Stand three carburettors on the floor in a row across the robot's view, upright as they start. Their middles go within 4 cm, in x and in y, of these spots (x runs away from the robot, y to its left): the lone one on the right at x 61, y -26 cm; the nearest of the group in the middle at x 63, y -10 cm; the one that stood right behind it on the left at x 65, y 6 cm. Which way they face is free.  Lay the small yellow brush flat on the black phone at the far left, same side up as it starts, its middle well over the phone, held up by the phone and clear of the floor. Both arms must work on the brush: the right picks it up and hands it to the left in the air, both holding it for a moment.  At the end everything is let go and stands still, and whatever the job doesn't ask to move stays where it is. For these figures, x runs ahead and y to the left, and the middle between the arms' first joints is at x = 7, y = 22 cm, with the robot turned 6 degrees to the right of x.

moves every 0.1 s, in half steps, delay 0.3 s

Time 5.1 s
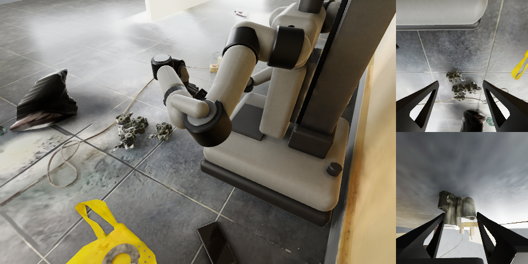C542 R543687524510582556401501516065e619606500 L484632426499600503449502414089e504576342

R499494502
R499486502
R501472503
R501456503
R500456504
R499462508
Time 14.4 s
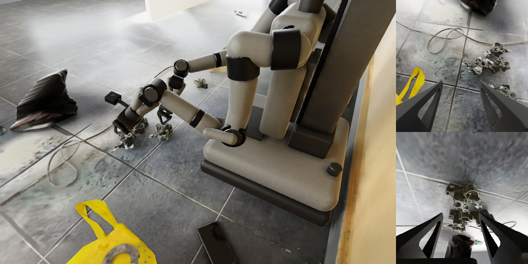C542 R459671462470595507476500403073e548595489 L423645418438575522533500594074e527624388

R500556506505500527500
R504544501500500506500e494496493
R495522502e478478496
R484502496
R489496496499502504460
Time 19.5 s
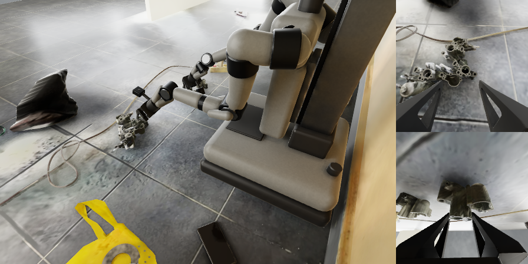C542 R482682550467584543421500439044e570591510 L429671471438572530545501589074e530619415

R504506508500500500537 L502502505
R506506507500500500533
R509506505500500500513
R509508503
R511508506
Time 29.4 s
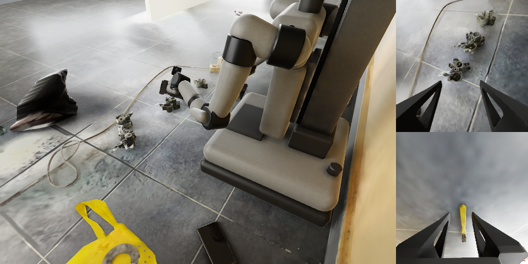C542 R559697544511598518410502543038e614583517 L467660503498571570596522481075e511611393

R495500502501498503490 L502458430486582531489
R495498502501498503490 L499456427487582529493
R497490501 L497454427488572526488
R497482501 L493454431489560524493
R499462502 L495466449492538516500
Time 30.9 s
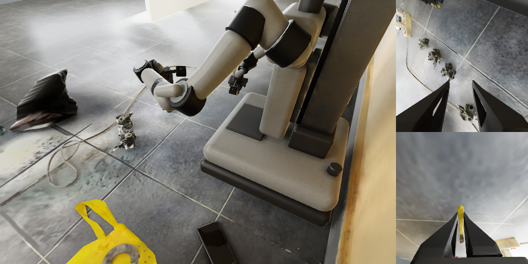C542 R558688544508598519409500542011e615575519 L469640476533586538509537408045e492585379

hold
hold
hold
hold
hold
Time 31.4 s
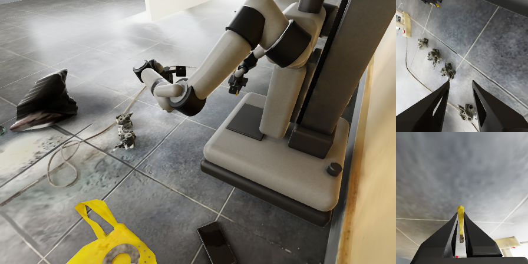C542 R558687544509598519409500542011e615575519 L469640476533587537509537407045e492585379

R493492495501496498490
R485486490503492499490
R462468482506478500490
R449452477510468497490
R432442464512454496490
R425440459514444497490
R421446447514434497490
R420452445517430496490
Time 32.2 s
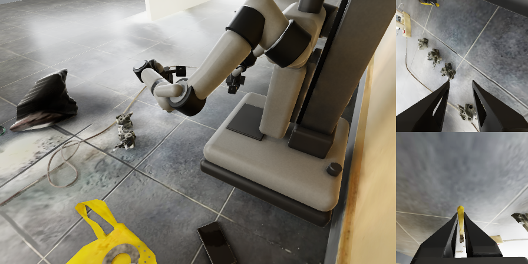C542 R554682540509597522405502531011e615573520 L469640476533587537509537407045e492585379

R417456437517424494490
R414460432517422494490
R417464431517422494490
R417466431517420494490
R418468429517420496490
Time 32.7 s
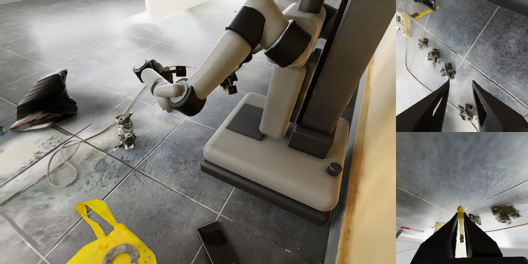C542 R536669528497593537403507476011e612571520 L469640476533587537509537407045e492585379

R416468428518422496490
R413472423517424496490
R412476416514424497490
R413478419514430497490
R416478417515434495490
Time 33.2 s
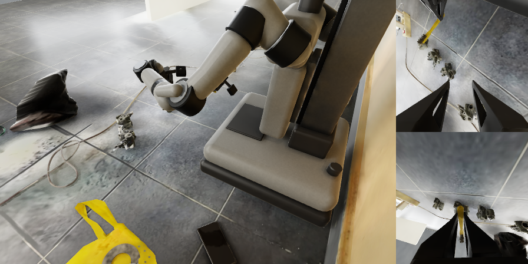C542 R515660509474587541447523418011e602576520 L469640476533587537509537407045e492585379

R420480423511446498490
R428482430507456498490
R452492452505472498490
R468494467503482499490e467520486
R487500484503492499490e486516491
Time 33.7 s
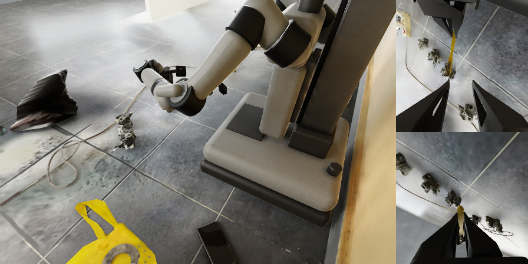C542 R496655489456584532498534406011e586581518 L469640476533587537509537407045e492585379

R493504495
R500506500
R501506503
R501506503
R501506503
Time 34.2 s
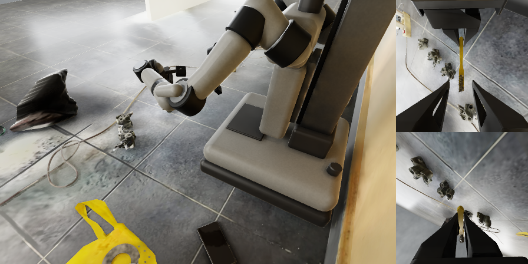C542 R491653483453584529508536407011e579584515 L469640476533587537509537407045e492585379

R499504502
hold
hold
hold
hold
hold
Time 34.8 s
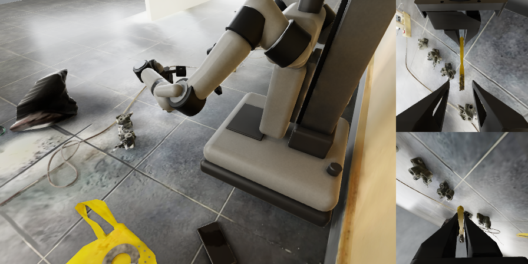C542 R491654483454584529508536407011e579584515 L469640476533587537509537407045e492585379

L506514507
L511528511
L518546520
L528560528
L528552523499500497500
L521532518
L508512512503498499460
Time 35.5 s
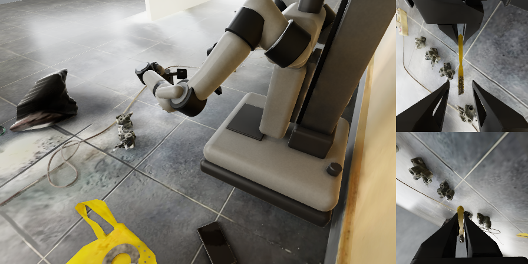C542 R491654484454584529508536407011e579584515 L469643477531588537509536407045e492587380

L502504507503498499460
L500504504503498499468
L500504504500498500489
L501504503500498500490
L501504503500498500490
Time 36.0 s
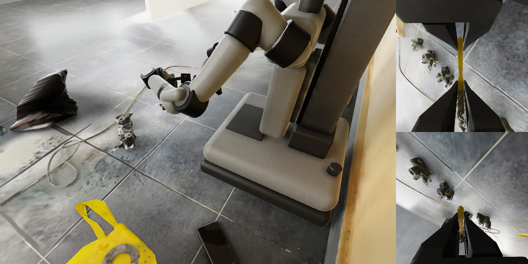C542 R491654484454584529508536407011e579584515 L473651480533587536508535407012e494590383

L499502502502498501490
hold
hold
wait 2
R500500500500500500534
R500498500500500500534
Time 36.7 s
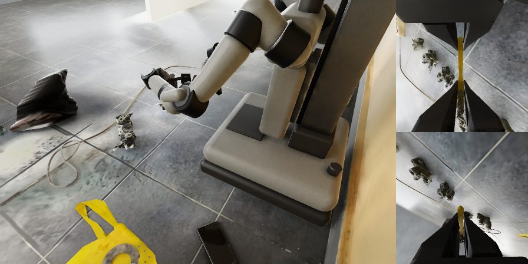C542 R491654484454584529508537407011e579584515 L473651481533587537509536407012e494591383

R500500500500500500528
R500500500500500500508
hold
hold
hold
hold
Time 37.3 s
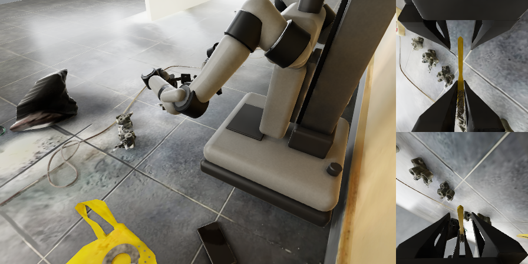C542 R491655484454584529508537407044e579584515 L473651481532587537510536407012e494591383

hold
R507494498
R514488497
R531474492 L499498487
R546466491 L497496473
R552460492 L487494438498504499490
R552460492 L482492410496506499490
R538470495 L472490381493510502490
R527482497 L468486369492514504490
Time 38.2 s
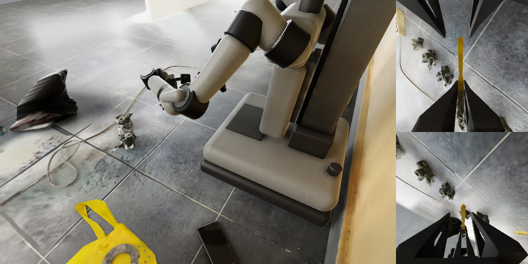C542 R497649482454584529508537407044e583581517 L473650477533587537509536407012e494589380

R513492499 L468484362490518505490
R508498496 L467482364490520505490
Re495478502 L466480368488522504490
Re494476504 L465482365486522503490
L469484377488522504490
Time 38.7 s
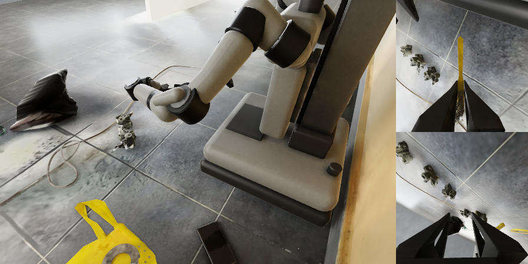C542 R503643481454584529508537408044e588576520 L469647449537588529496533406012e493580365

L473484390490522505490
L483492398490522505490
L491498398490522505490
Re493482502 L504508397490522503490
Re493480502 L511514395489522502490
